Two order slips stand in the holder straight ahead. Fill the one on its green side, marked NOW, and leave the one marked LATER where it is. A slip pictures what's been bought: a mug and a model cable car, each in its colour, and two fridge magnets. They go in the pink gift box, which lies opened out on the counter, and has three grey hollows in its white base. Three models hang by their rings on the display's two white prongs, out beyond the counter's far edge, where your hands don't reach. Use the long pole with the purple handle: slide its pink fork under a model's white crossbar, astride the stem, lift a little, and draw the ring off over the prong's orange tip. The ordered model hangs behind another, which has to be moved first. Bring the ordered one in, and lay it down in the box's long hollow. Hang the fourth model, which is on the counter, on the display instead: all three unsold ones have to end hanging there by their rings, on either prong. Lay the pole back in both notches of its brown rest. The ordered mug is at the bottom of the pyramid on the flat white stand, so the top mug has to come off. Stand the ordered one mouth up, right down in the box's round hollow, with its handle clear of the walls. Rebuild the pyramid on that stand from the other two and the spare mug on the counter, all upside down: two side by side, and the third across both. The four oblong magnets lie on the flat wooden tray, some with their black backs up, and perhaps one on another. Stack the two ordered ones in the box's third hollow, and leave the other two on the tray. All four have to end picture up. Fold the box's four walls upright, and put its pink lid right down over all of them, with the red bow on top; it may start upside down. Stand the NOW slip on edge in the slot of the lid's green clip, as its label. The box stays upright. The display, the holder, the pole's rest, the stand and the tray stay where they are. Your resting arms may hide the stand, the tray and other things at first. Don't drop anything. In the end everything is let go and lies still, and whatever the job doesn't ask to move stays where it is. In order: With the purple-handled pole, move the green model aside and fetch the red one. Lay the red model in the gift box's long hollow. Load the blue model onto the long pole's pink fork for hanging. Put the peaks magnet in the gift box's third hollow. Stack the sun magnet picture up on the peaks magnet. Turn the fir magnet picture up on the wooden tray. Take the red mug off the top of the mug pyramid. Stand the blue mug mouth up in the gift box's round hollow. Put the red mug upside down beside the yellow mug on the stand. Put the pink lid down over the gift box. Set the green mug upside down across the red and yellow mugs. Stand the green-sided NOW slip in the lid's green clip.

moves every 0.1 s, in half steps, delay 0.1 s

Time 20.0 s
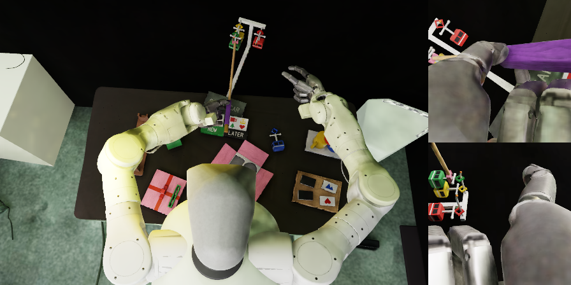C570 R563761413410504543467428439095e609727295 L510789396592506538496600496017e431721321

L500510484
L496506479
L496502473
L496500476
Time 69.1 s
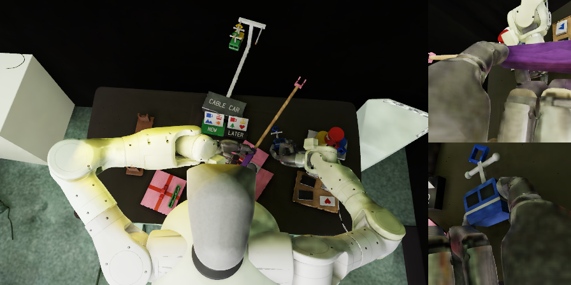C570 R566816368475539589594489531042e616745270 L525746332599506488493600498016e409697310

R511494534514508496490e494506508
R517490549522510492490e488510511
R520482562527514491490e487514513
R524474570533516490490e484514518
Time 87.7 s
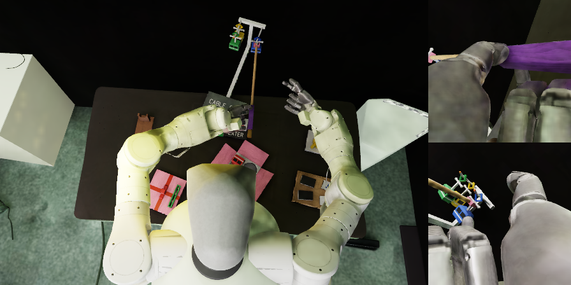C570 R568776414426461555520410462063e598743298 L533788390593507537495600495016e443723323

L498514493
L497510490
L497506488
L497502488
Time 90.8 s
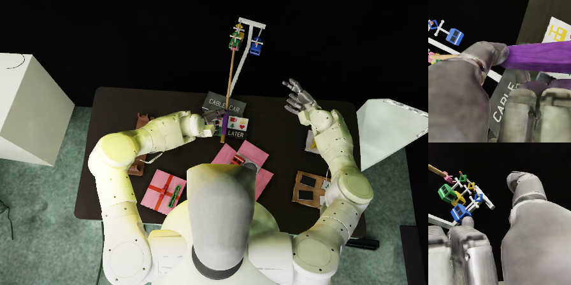C570 R568776414426461555520410462063e598743298 L501793388592513536486599502016e423716319

L257504471500498510490e386450435
L277504443495498506490e394458424
L316506423490498500490e410470421
L358508415489498494490e426482426
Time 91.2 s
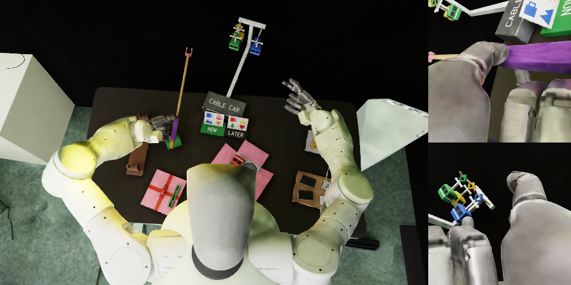C570 R568776414426461555520410462063e598743298 L453794379591519536480598500016e401707306

L405508427492498494490e448492441
L448504453495500496490e469496462
L482500484e490500487
L498500496
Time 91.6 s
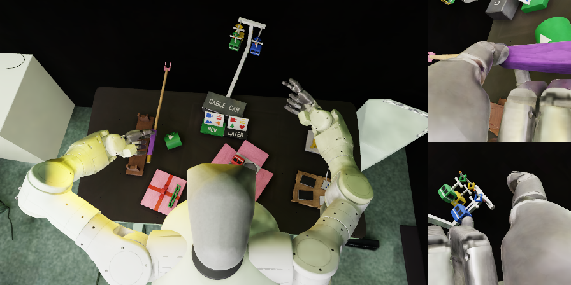C570 R568776414426461555520410462063e598743298 L435795367592517536483598495016e391704295

hold
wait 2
L458520495e497508498
L381550480499500507490e491522493
L367554468500500510490e489522488
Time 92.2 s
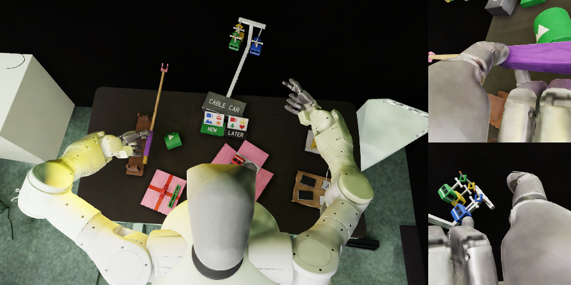C570 R568776414426461555520410462063e598743298 L427798366592518535482598495016e390706295

L439524480e495510493
L491504495
hold
hold
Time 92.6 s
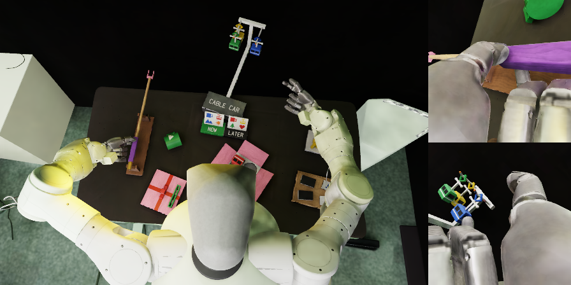C570 R568776414426461555520410462063e598743298 L415803363591521535479598495016e389708293

hold
L500506503
L500512503497498500490
L502512501
L502512501
L500510503
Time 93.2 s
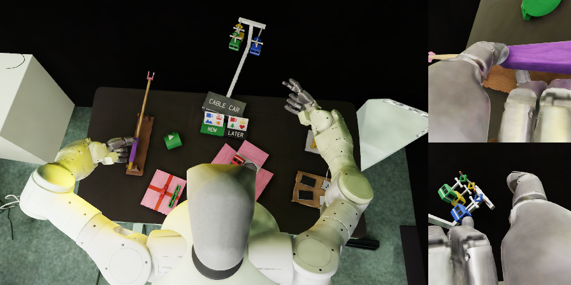C570 R568776414426461555520410462063e598743298 L415805363591522536479598494016e390709295

L500510503
L502508501
L502508501
L500506500498498499490
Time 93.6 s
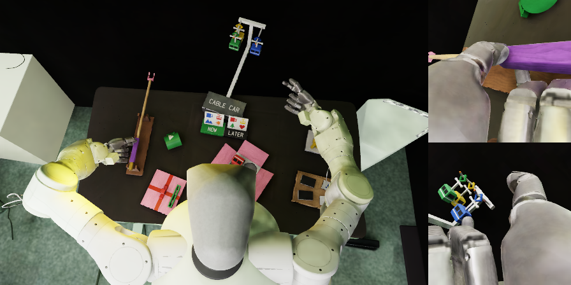C570 R568776414426461555520410462063e598743298 L415807363591522536479598494016e391711296

L500506500
L500506500
L502506501
L502506501
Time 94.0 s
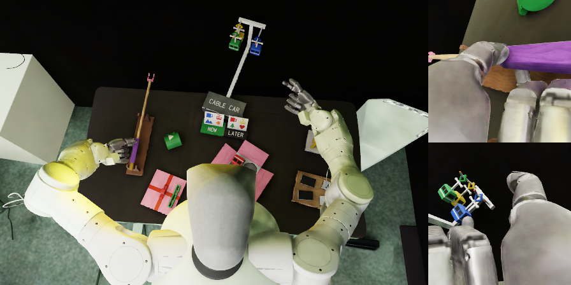C570 R568776414426461555520410462063e598743298 L415809363591522536479598493016e391712297

L500506500
L500506500
L502506501
L502506501
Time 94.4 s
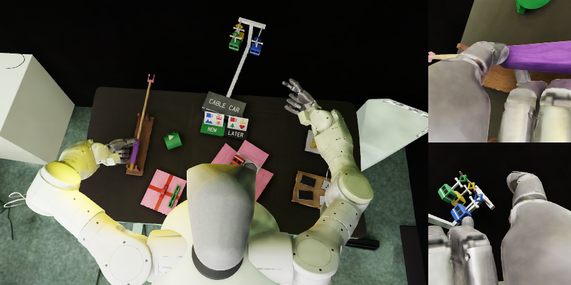C570 R568776414426461555520410462063e598743298 L415810363591522536479598493016e392713297

L500506500
L500504500
hold
hold
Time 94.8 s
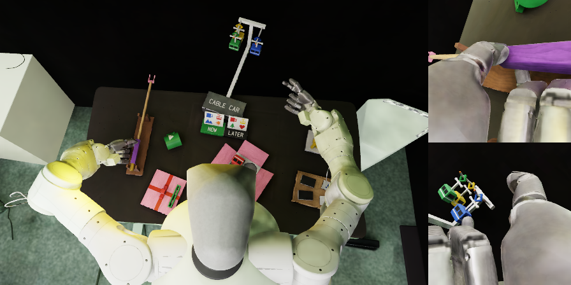C570 R568776414426461555520410462063e598743298 L415811363591522536479598493016e392713298

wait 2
L500502500500500500515
L500500500500500500515
L500500500500500500512
hold
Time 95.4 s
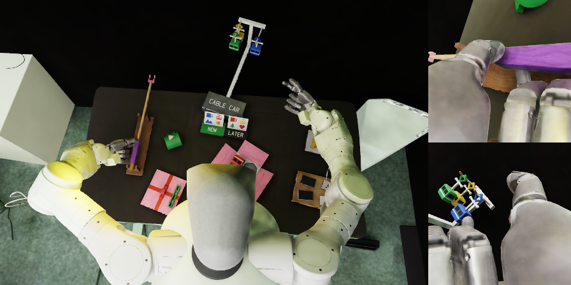C570 R568776414426461555520410462063e598743298 L416811363591522536479598493025e392714298

hold
hold
hold
L493500502
L486498502
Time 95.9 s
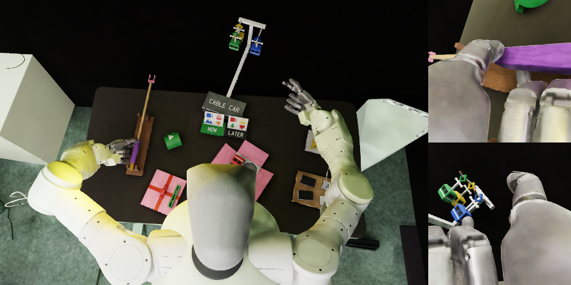C570 R568776414426461555520410462063e598743298 L415811363591522536480598493026e392714298

L489498501
L489500501
L489500501
L489498501
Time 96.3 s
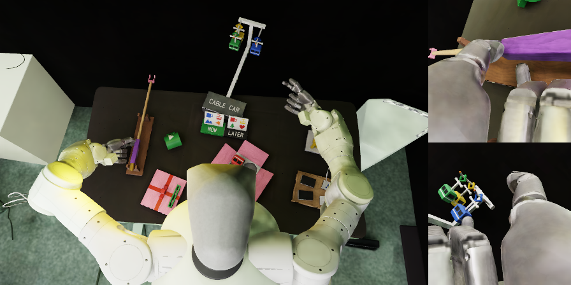C570 R568776414426461555520410462063e598743298 L413811364591522536479598493026e392714298

L492498501
L492500501
L492500501
L493498502
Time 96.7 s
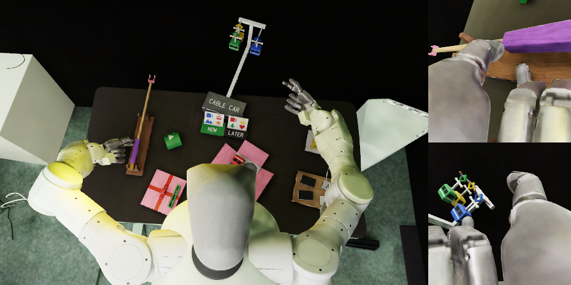C570 R568776414426461555520410462063e598743298 L411811364591522536479598493026e392715298

L493498502
L494500501
L494500501
L494500501
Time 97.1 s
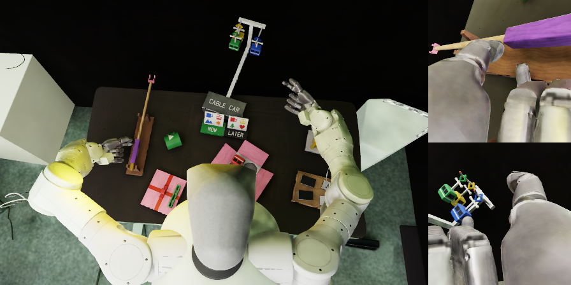C570 R568776414426461555520410462063e598743298 L409810364591522536479598493026e392715298

L493500499
L492498501
L493498502
L494500501
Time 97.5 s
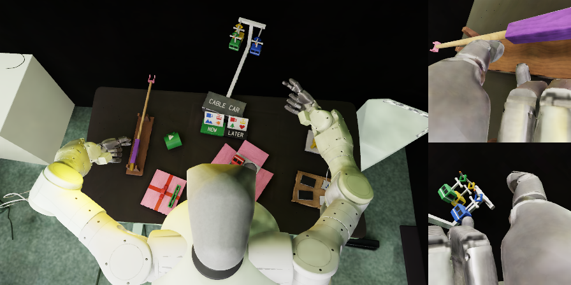C570 R568776414426461555520410462063e598743298 L408810364591522536479598493026e392715298

L494500501
Le507494508
Le507494508
hold
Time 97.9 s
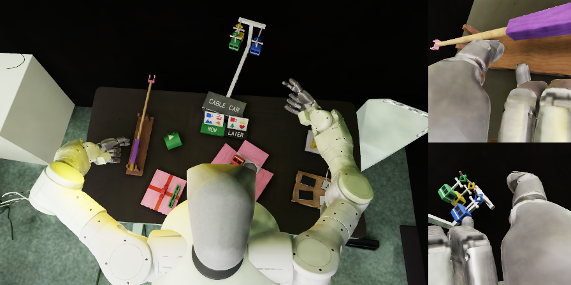C570 R568776414426461555520410462063e598743298 L407810364591522536480598493026e393715298

hold
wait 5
R498502499500500497500e504500498
R499512492499500489500e512498492
R502526481497498478500e521496483
